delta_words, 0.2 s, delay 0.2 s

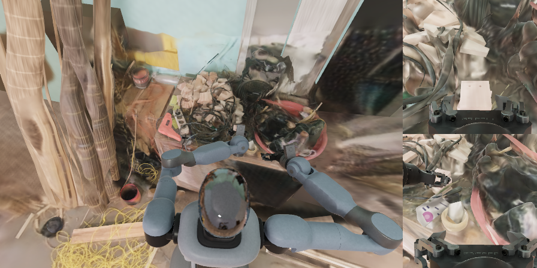R 384 1140 635, -16 72 68, 97 0 22, 102. L 228 1206 829, 11 65 76, 99 0 -14, 70. Camera 1273, 0 83 55, 100 0 0

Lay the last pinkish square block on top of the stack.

R right 0 tipaway 0 open 1 L left 2 up 30 near 11 tipaway 0 open 1
